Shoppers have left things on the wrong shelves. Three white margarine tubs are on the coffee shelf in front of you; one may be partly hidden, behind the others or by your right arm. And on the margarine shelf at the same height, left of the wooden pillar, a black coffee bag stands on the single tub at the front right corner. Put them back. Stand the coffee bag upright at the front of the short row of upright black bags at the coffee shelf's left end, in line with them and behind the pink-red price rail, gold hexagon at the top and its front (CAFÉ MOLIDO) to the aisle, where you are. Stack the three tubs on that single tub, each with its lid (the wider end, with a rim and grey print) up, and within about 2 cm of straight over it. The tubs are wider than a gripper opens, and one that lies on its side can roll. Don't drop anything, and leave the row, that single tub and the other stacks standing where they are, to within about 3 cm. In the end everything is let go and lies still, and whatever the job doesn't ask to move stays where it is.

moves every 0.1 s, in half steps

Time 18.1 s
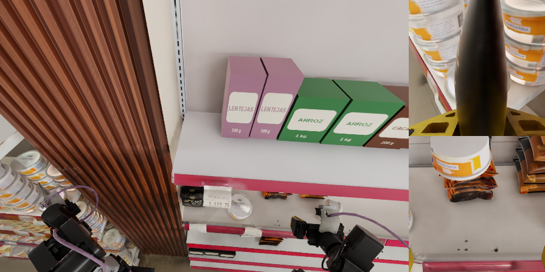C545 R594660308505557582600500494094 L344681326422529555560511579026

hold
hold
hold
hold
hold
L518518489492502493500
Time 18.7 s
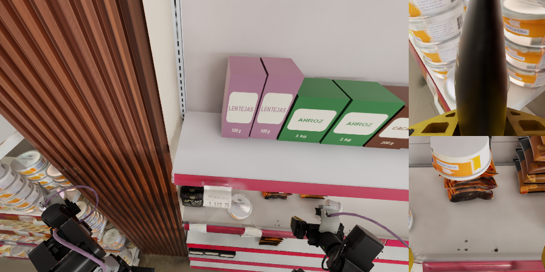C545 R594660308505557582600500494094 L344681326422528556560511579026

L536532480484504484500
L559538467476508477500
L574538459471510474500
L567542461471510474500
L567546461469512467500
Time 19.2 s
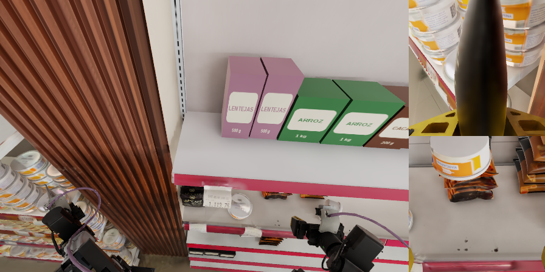C545 R594660308505557582600500494094 L354679321426536557565514575026

L570552458465512459500
L576542453465514453500
L574518452467514454500
L580506454467518452500
L593510452466520449500
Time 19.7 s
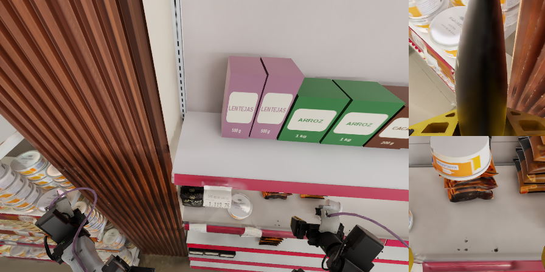C545 R594660308505557582600500494094 L365679314440558555573513567026

L582524461472516455500
L586530462472516457500
L588530463474518458500
L591518464473520460500
L593510465475524460500
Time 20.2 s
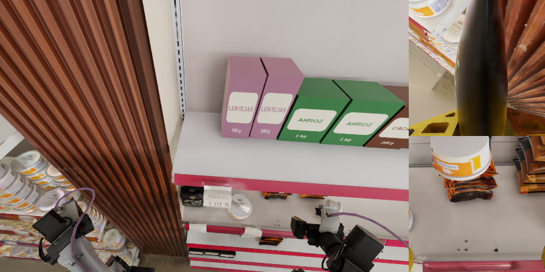C545 R594660308505557582600500494094 L378681309458576550582507557025

R488500511501490503467 L599514467475526460500
R477498520502480507467 L605520467474528458500
R455500530503468509483 L609520468474528456500
R436502534505458512500 L610516470475530454500
R423498532508454513500 L612510473476530450500
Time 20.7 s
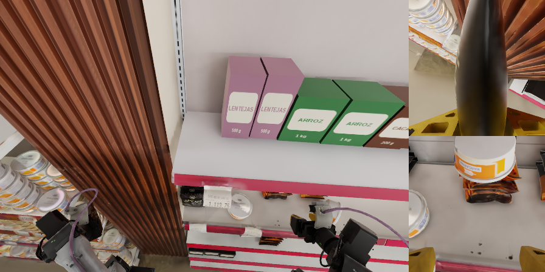C545 R588661311490557581599503509062 L393683304481588544590498543025

R419500524510454514500 L612508473475532448500
R417500517510456514500 L613504475475532448500
R415498515512456516500 L617500477475534446500
R414496512512456516500 L619492477479538449500
R417494511512456516500 L616486479482538452500
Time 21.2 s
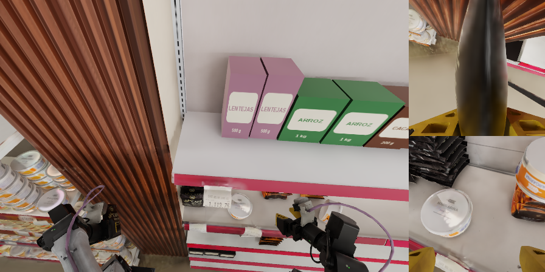C545 R572662314463552577592508539062 L409684303511593535595480523025

R415492508512456516500 L614482478484542457500
R417492509512456516500 L614480478488546460500
R416494507512456516500 L610478477493548464500
R416494507512458516500 L607476476496548467500
R417492505512458514500 L601476474500548468500
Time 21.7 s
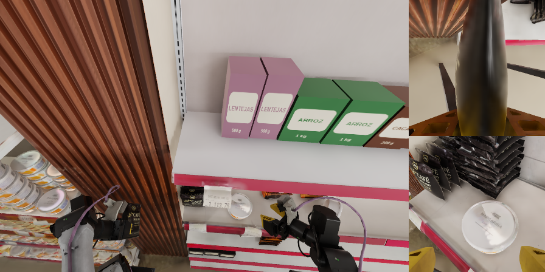C545 R556662315438545565576511564062 L426683304533591526594468491025

R417490503512458514500 L597478472503548472500
R420488501512458514500 L591480471505546472500
R418488499512458516500 L590484468506548475500
R419488497510458514500 L584488468508546475500
R418488495510458514500 L579492469508546475500
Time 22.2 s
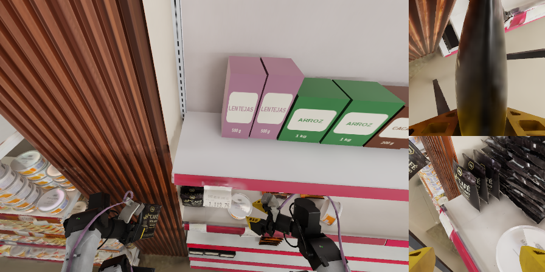C545 R540662314420538547554512583062 L440680302548585523583465456025

R418486493510458514500 L573492475512544475500
R419486491510460514500 L571492481516544476500
R421484491510460514500 L568490484518542476500
R421482491510460514500 L566490490520542477500
R421480491512460516500 L563488495523540476500
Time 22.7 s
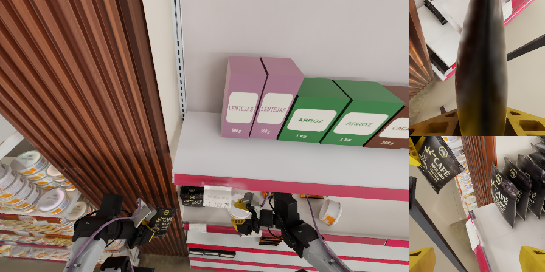C545 R525666313409535524531515594062 L452679302561576522563470428025

R418470493515458518500 L561490499523540476500
R418464495517458520500 L559488500525540474500
R418462495517458520500 L560486503527540475500
R422464494515460519500 L556486501526538477500
R431468492515464518500 L552484500522536478500
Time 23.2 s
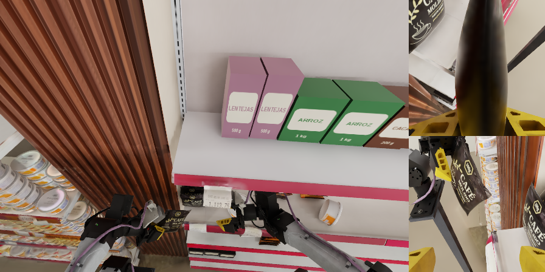C545 R509665312404528502506514599062 L461678305573565521540484410025

R444470492513468517500 L544486500517530480500
R454476492512474514500 L539490498512526483500
R462480494511478512500 L532496491507524485500
R466482493510480509500 L529496488502520488500
R470484495508482509500 L525498487499518489500
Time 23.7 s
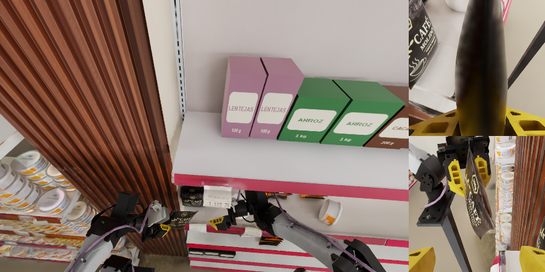C545 R502664312403523491494511599062 L467677307579558518527494404025

R473486493506484508500 L522498484499518491500
R477488493506486508500 L518500485497516491500
R479490493504488506500 L519504481492516491500
R480490496504490506500 L520508477490516493500
R484490497503490505500 L516508476489512494500
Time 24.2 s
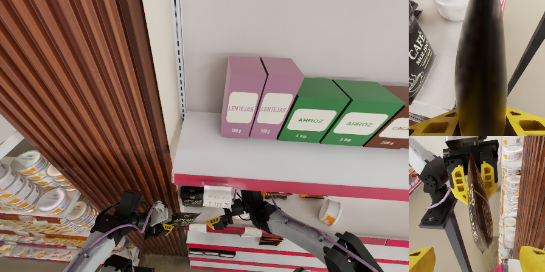C545 R499665312403521487489510599062 L470677307581556515519498402025

R489490496503492505500 L511506478487508494500
R491490495503494503500 L506504481487506496500
R493488496503494503500 L504504480487506496500
R493488496503494503500 L505504478485506495500
R493488496503494503500 L505502478485506495500
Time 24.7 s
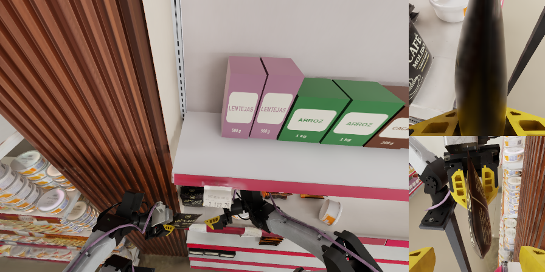C545 R498664312403521486488509599062 L471677307582555513517498402025

R495492496 L502502480487504496500
R497498497 L501502484490502499500
L501502490494502500500
L500502494
hold
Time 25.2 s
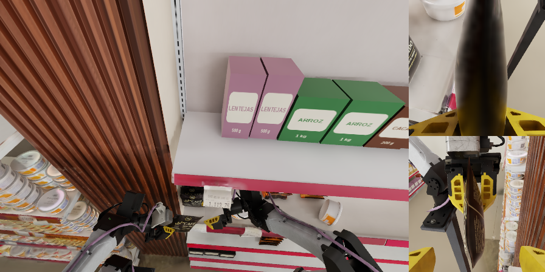C545 R497663312403520484485508599062 L471678305583555509516492402026

hold
hold
hold
hold
L501498504
L501498504
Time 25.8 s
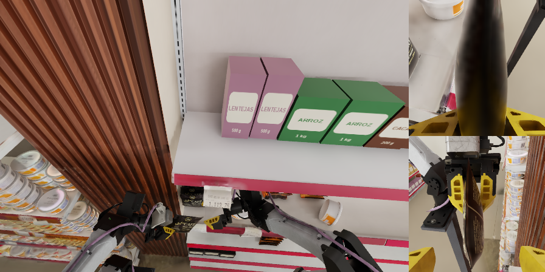C545 R497663312403520484485508599062 L471678304583555508516491402026

L501498504
L499496504
L499496504
L501496504
L501496503
R485500500500502500500 L499496504
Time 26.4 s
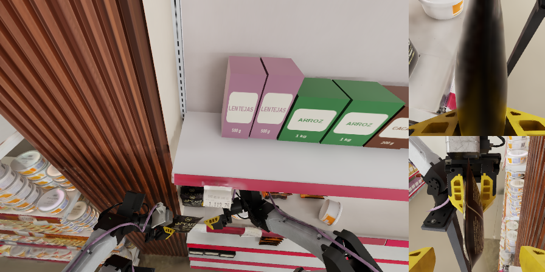C545 R497663311403520484485508599062 L471678304583555508515491402026

R473498500502504501500 L499496504
R459498497 L499498502
R456496500501506503500
R457494503501508503500
R465494505501508503500
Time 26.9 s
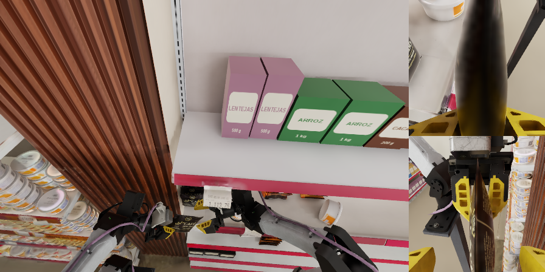C545 R490665308404521481483509598062 L471677305583555508515492401026

R470492507501508503500
R476492509503508503500
R482492511503508503500
R482492509501508503500
R483492507501506503500
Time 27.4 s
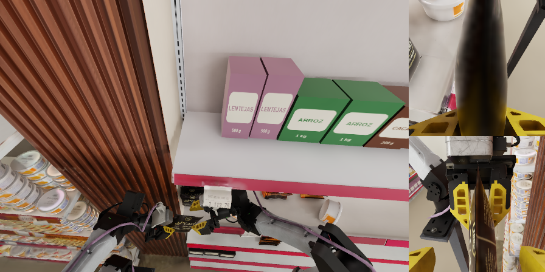C545 R486665307404521482484509598062 L471677305583555508515492401026

R482494505
R484494505
R489494507501506503494
R493492510501506503494
R496492511501506503488
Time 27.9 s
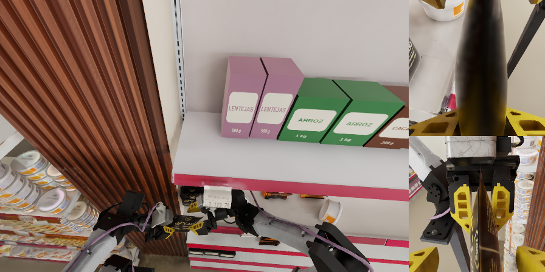C545 R484665306404521482483509598054 L471677305583555508515492401026

R496492511501506503488
R497494510501506503488
R497494510501504503488
R498494508501504503488
R498496506501502503488
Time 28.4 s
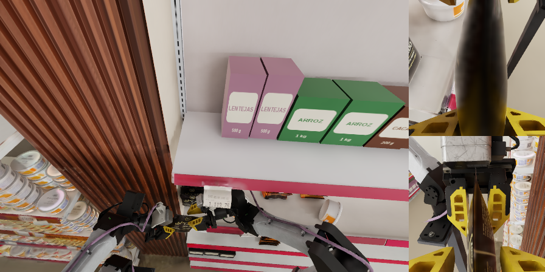C545 R483664307404520483485509598031 L471677305583555508515492401026

R499496504501502503488
R499498502500500500488
R502500501500500500488
R502502501500500500489
R502502501500500500491
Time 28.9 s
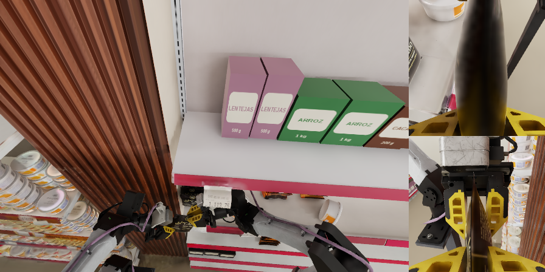C545 R483664308403520484485508599014 L471677305583555509515492401026

R502502501500500500492
R502502501500500500492
R501502498500500500495
R501502498500500500504
hold
